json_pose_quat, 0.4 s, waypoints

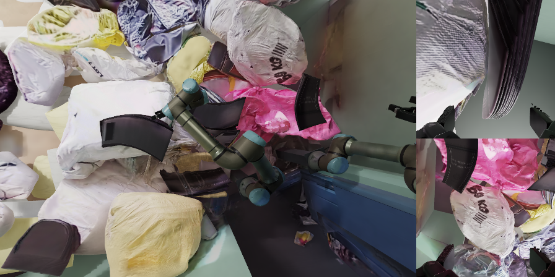R 369 -215 846, 47 -1 -88, 2 100 0, 88. L 676 707 372, -1 98 -20, -29 18 94, 87. Camera 532 554 1496, -7 -8 -99, -34 -94 10
{"right": {"position": [0.369, -0.215, 0.846], "rotation": [0.244, 0.010, 0.970, -0.004], "gripper": 0.088}, "left": {"position": [0.676, 0.707, 0.372], "rotation": [0.088, -0.116, 0.764, 0.628], "gripper": 0.087}}

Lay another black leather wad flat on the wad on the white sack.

{"left": {"position": [0.691, 0.658, 0.372], "rotation": [0.157, 0.042, 0.776, 0.609], "gripper": 0.088}}
